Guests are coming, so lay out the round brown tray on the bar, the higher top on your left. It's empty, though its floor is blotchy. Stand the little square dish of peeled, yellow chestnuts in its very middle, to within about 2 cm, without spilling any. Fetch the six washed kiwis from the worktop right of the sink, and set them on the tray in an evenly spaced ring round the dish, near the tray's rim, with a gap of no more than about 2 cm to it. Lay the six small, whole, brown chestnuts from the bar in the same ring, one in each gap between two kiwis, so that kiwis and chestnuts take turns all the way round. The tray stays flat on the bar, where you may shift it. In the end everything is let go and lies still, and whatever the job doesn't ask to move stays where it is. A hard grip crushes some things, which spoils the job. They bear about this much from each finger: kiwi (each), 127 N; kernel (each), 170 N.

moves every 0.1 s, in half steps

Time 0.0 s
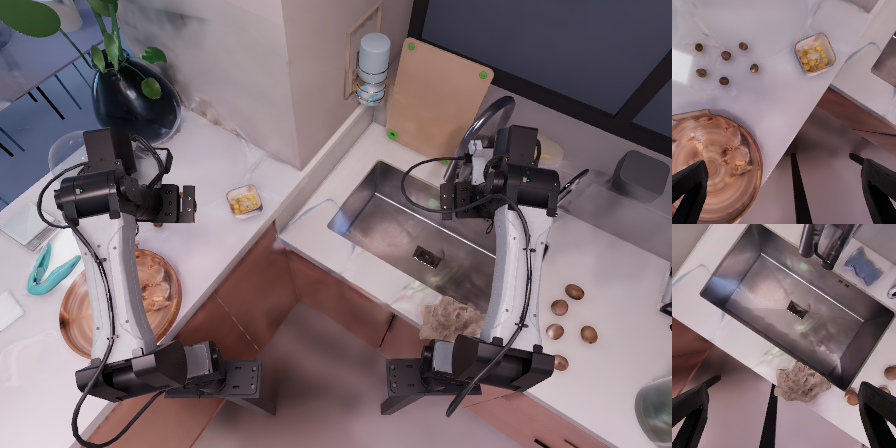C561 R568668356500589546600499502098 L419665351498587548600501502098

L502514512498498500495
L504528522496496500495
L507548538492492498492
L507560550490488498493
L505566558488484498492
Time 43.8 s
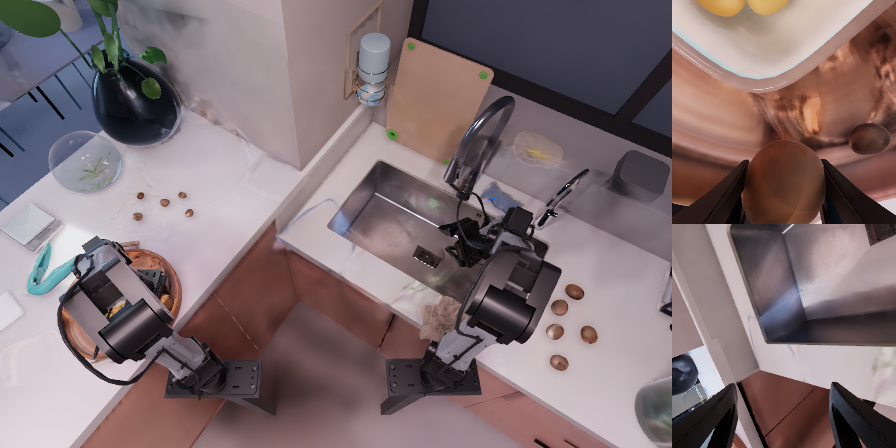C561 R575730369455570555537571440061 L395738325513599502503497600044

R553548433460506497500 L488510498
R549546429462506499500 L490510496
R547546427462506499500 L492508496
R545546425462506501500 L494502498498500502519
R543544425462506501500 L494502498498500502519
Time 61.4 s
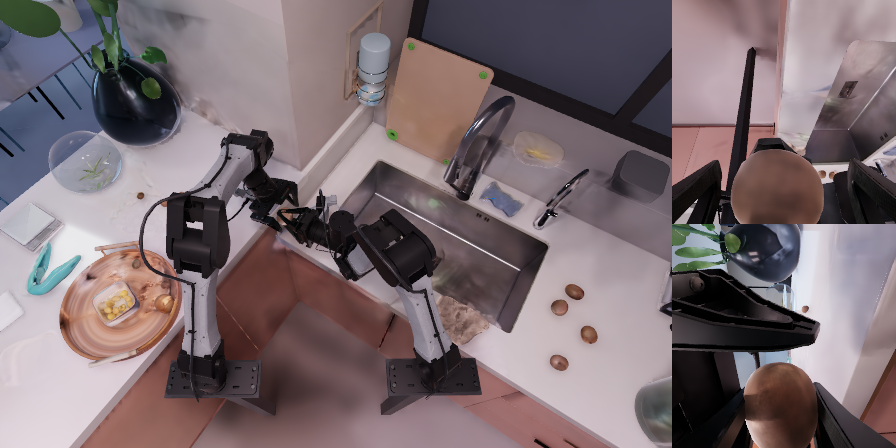C561 R466720380411506546507600501038 L470723378541590486546493588081

R496474498510500508500 L494474494
R496476500508500506500 L494476496
R498480500506500506500 L494484494
R500486502 L494494494
R500490500 L494502496
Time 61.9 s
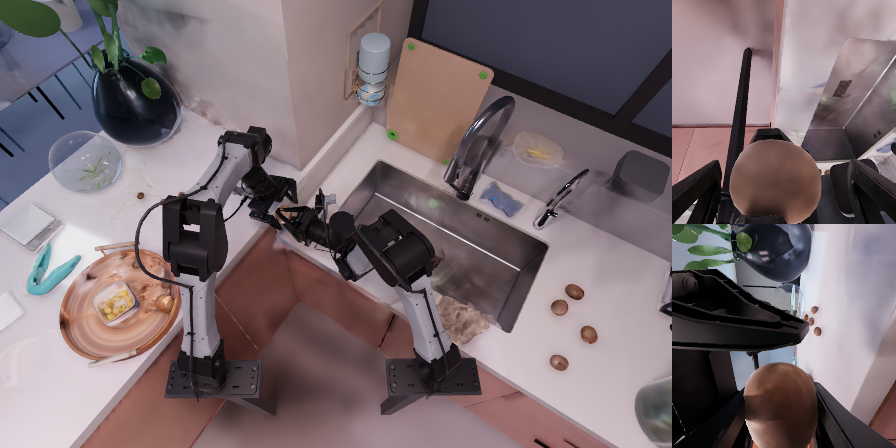C561 R465717380411501546504600505038 L470719378542590488544491589081

L494504496
L496504498
L498504500
L498504502
L498504502
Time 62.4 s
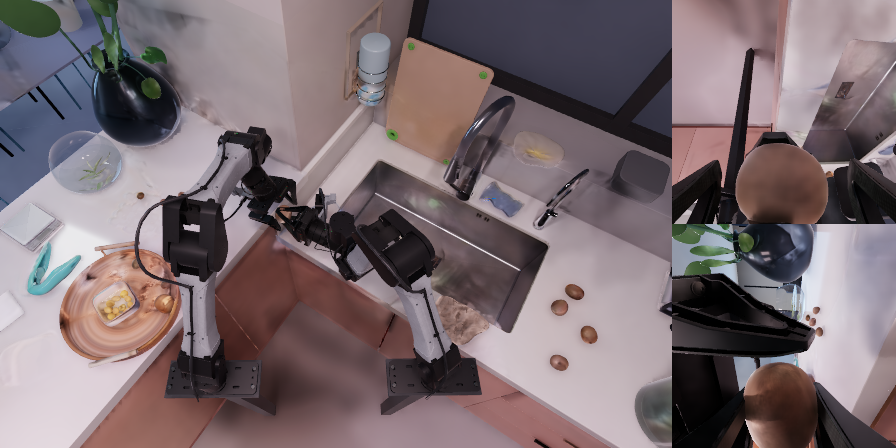C561 R465717380411501546503600505038 L469719378541590487544493589081

hold
hold
hold
R500500500500500498490 L500502502500502500460
L500502500500502500460
L500502500500502500460
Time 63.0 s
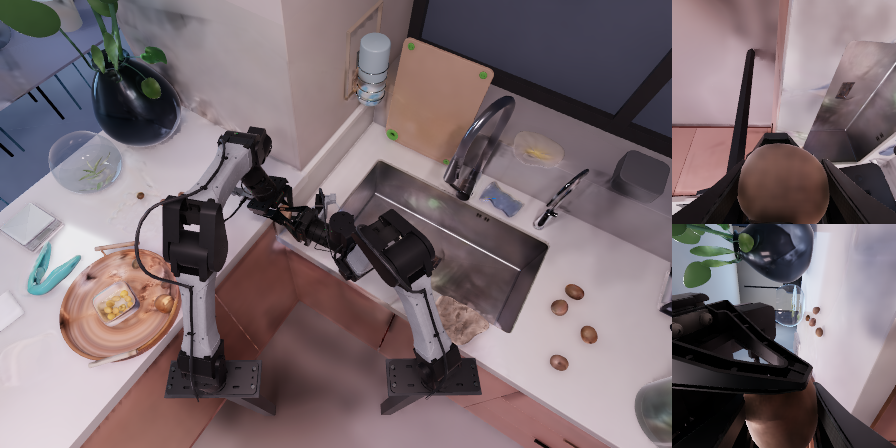C561 R465717380411501546503600505037 L469719378540591487544493589046

L502502502500502500460
L502502502500500500460
L500502502500500500460
L500502502500500500460
R500500500500500498519
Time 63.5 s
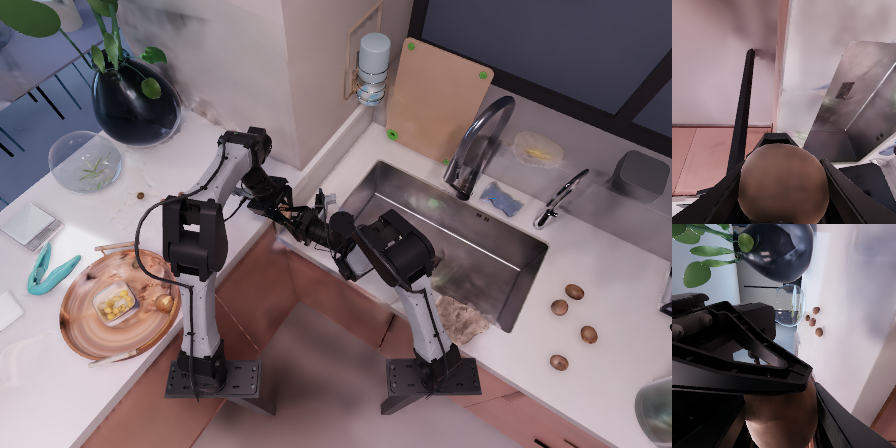C561 R465717380411501546504600505039 L469719378540591487544493589044

R502502500500500498519
R514500492500500500514 L486500504
R528498485 L474500508
R550500475 L452496513
R565498469 L432496515500498500490
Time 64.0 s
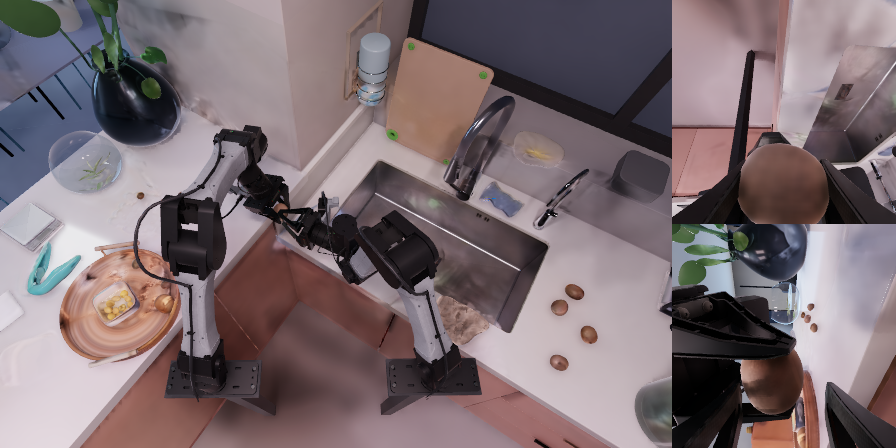C561 R467718377411503546505600503055 L467719379540591487545492589044

R582494472504500500500 L416494514498488502490
R588490474506496498500 L412494508496480504490
R588490478508492494500 L412496502494472506490
R588496478508490492500 L414494498494468508490
R586506478506488488500 L414492490494462510490
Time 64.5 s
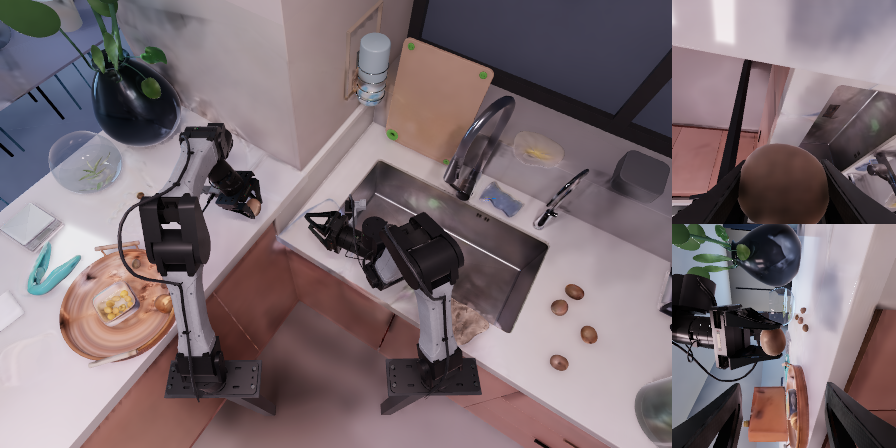C561 R486717374412506547509599504055 L447719382539592492530495595044

R586518476502486484500 L412492482494456510490
R584524478498484482500 L412486476496450512490
R584528476498482480500 L412478480500448512490
R584532476496482480500 L414478478502446514490
R584538472494480478500 L416482474500444514490
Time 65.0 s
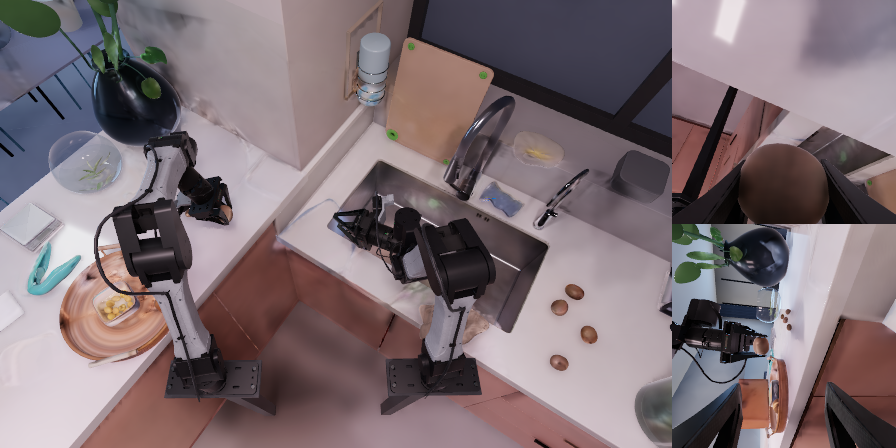C561 R504717375412514544520598508055 L430719376535594497501503600044

R581542471490480478500 L419488467498442514490
R581542471490480478500 L421490467498442514490
R580538475492478478500 L423492463500442516490
R580536475492478478500 L423492461500442516490
R579536471490478480500 L421492459500442516490
